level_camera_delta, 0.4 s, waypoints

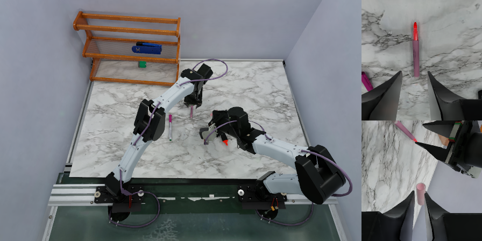R 158 822 500, -58 49 65, -32 -87 37, 11. L 63 884 582, 2 95 32, 100 0 -9, 34. Camera 941, 1 87 49, 100 -1 0

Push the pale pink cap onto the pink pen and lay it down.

R500500501500501500489 L500495501502500499501
